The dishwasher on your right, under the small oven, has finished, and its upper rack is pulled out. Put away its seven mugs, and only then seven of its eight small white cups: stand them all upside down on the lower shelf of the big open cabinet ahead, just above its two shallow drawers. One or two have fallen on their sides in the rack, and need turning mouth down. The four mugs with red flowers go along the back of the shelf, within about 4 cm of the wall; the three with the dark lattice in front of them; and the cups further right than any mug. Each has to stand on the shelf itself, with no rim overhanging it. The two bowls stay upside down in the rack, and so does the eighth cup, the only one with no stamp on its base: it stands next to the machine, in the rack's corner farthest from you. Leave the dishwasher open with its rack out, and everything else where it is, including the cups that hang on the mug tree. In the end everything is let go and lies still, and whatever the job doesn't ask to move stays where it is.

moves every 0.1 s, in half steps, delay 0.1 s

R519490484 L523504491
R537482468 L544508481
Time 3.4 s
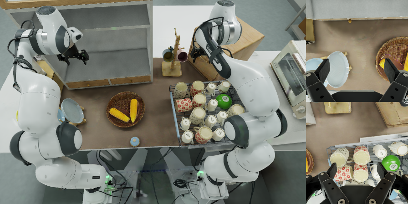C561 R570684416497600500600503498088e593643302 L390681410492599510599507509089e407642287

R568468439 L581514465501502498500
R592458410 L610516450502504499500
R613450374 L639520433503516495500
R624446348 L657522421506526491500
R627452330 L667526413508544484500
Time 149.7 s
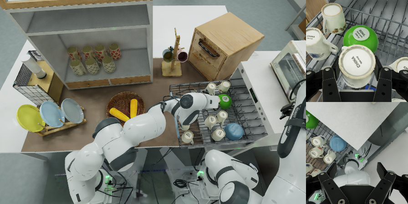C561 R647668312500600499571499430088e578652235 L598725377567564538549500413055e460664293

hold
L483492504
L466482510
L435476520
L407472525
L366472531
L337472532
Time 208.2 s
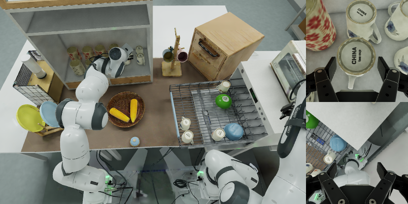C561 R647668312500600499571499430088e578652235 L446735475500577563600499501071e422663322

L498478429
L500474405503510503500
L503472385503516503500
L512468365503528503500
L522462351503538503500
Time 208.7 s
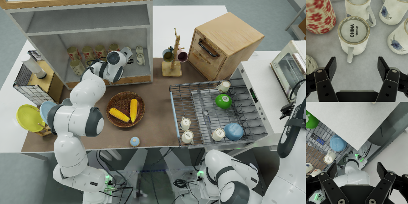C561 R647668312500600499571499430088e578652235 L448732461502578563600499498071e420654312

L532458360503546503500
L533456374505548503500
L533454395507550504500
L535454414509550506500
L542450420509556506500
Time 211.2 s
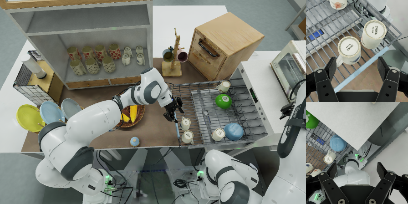C561 R647668312500600499571499430088e578652235 L539721343553577464446498416071e424643282

L530524518505498495500
L517508529505496495500
L512500532505496495500
L511498530505498495500
L511498528505498495500
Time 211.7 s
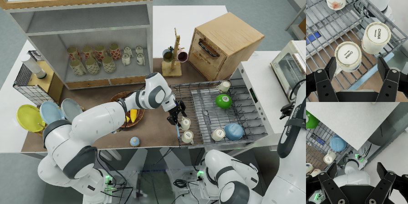C561 R647668312500600499571499430088e578652235 L543725341553577464446498416071e426643283

L510498523505498495500
L508498519
L507498512
L507498506
L506498502
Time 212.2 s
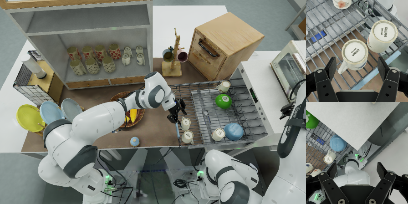C561 R647668312500600499571499430088e578652235 L544725344554577467447501415071e426643284

L504498499
hold
hold
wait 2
L505512497499500502506
L512522493499500502506
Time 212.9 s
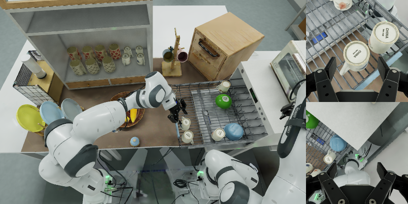C561 R647668312500600499571499430088e578652235 L544725345555577467446502416071e427644285

L520532489499500502506
L524540486
L525542484
L523540483
L519534484
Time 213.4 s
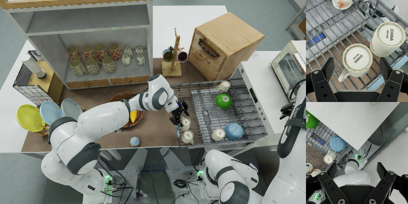C561 R647668312500600499571499430088e578652235 L548730343554577466446501416077e429645287

L514526487
L507516489
L502510492
L500506494
L499504496
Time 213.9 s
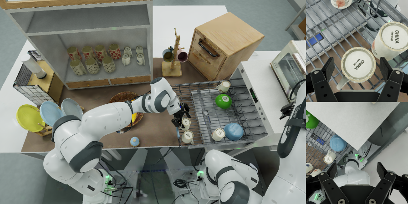C561 R647668312500600499571499430088e578652235 L551734342554577466446501416077e430646289

L500504494
L497504495
L497506495
L494504498
L494502500
L496498501
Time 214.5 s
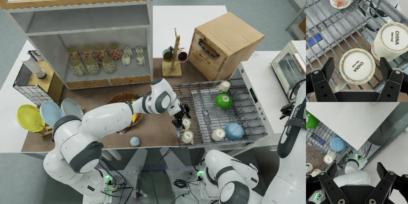C561 R647668312500600499571499430088e578652235 L551735341554577466446501416077e430646288

L496498499
L497496497
L497496497
L497496497
L496498499
L498498499500500500460
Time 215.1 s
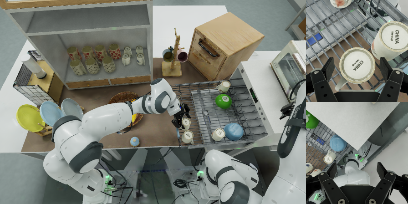C561 R647668312500600499571499430088e578652235 L551734341554577466446501416077e430646288

L498500499500500500460
L500500500498500499460
L500500500498500499460
L500500500500500500460
L501502498500502500460
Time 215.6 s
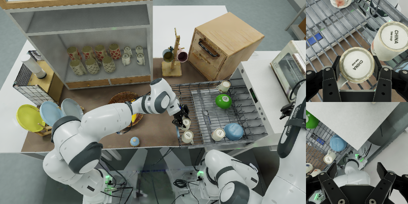C561 R647668312500600499571499430088e578652235 L550734341554577467447501415055e430645288

L500502500500502500460
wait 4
L501492498
L500482500
L500468500
L500456500
L500440500
L499432502
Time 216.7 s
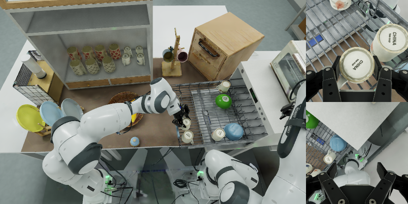C561 R647668312500600499571499430088e578652235 L551732341555577467446502416055e430645287

L497446503
L497464503
L497480505497496505490
L497490505497496505490
L497492505497496505490
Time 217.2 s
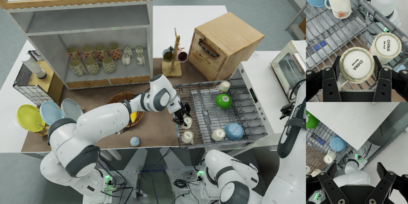C561 R647668312500600499571499430088e578652235 L551725340555576467445503416055e428644285

L497492505497498505490
L497492505
L498492506
L501496504
hold
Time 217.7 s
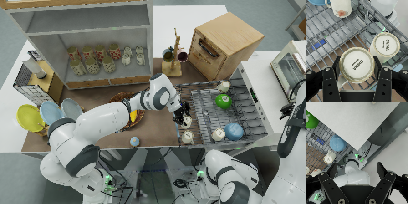C561 R647668312500600499571499430088e578652235 L550724341554577466446501416055e428644285

L504502499
L504504499
L504504499
L504502499
L504502499
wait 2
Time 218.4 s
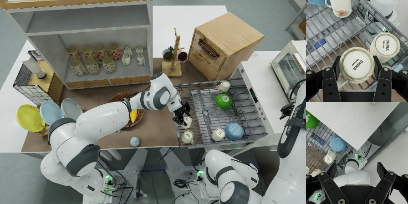C561 R647668312500600499571499430088e578652235 L550724341554577466446500416055e428644286

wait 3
L493488511
L485476519
L469466539500498500490
L454462556
L433460582500488500490
L421458597500480500490
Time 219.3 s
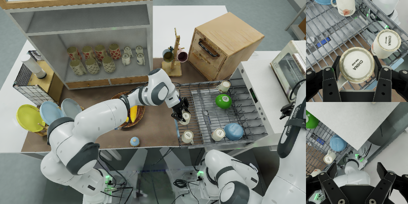C561 R647668312500600499571499430088e578652235 L547720347555577467447501415055e427644287

L404460616500460500490
L393460627498444499490
L385462631498426499490
L384468635501412498490
L383478631501404498490
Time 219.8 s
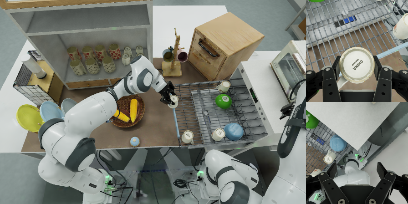C561 R647668312500600499571499430088e578652235 L529714374561578484475500403055e423643286

L384484627501400496490
L382494626499400496490
L378502627499400496490
L378512629501402498490
L379518630500402500490
